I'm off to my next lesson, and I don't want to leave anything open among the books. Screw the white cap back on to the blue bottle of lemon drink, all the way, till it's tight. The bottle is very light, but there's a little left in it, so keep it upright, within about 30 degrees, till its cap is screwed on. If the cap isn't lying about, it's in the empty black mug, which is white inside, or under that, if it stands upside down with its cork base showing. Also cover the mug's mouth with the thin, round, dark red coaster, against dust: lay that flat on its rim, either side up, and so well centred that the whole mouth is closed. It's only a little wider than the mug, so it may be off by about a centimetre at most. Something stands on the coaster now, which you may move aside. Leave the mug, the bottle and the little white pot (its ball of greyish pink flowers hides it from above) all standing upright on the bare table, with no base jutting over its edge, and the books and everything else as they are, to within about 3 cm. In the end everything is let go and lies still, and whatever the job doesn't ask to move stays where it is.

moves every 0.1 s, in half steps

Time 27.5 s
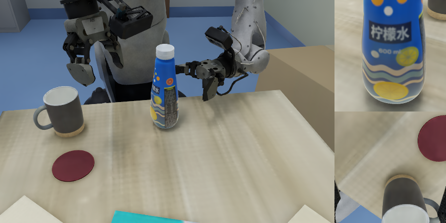C538 R471574365523595482440499420083e382488374 L507594398419499442442500581120e562540492

R417582447494504489510 L553490537
R426580456493506490507 L548492534e532468509
R443578465492506489508 L527496519e522480503
R452582473493506488505e455556537 L508500507
R461574482494504489500e466554531
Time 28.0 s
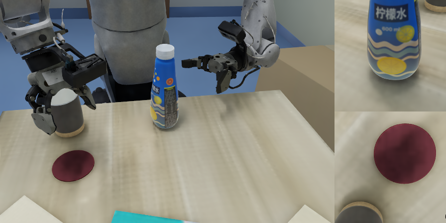C538 R455595352535589471438499422097e366499383 L516593405419499442442500581120e567534494

R468568487497504492500
R481538495
R491514502
hold
hold
R501514502508498511505
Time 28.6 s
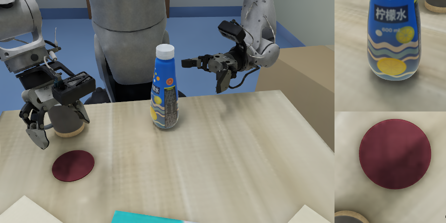C538 R451602352535589471436500423098e365504384 L516592405419499442442500581120e567534494

R498528501519498521505
R506534498525498529508
R505542496528498537506
R510542497528498537508
R510540497527498535506
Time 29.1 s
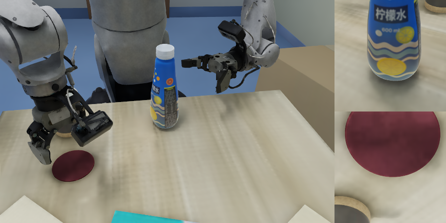C538 R449613352506600496436500423110e382505375 L516592405419499442442500581120e567534494

R510538497515496519500
R510536497504498505500
R501536504
R501534504e506530505
R502526503e504526505
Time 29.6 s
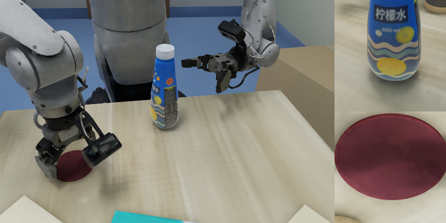C538 R450621352500600499436500423112e391510373 L516592405419499442442500581120e567534494

R504520505
R503510500
R504504502
hold
hold
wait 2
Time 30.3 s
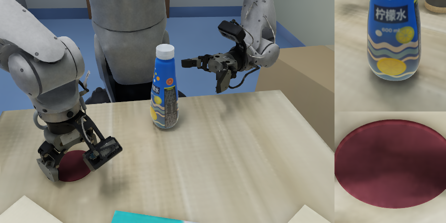C538 R450623352500600500436500423112e391512373 L516592405419499442442500581120e567534494

hold
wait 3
R500500500500500500494
R500500500500500500494
R500500500500500500487
R500500500500500500487
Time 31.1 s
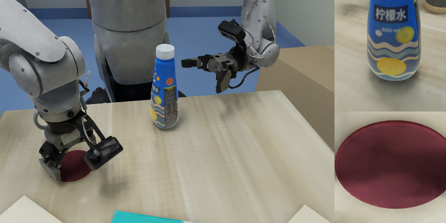C538 R451623352501600500436500423100e391512373 L516592405419499442442500581120e567534494

R500500500500500500487
R500500500500500500487
R500500500500500500487
R500500500500500500487
R498500501500500500487
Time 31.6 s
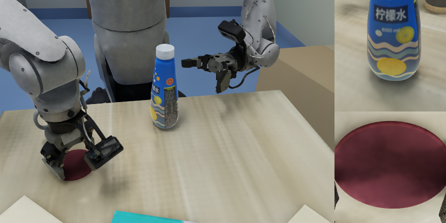C538 R451623352501600500437500423085e391512373 L516592405419499442442500581120e567534494

R498500501500500500494
R498500501500500500494
R497500500500500500494
R497500500500500500504
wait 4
R500484500
R500466500
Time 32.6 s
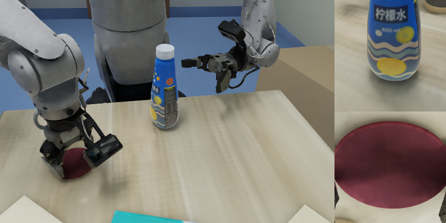C538 R450622353500600500437501422085e390511373 L516592405419499442442500581120e567534494

R500444500
R500428500
R493414508497494500500
R488404514497488500500
R481388522499486498500e443450518
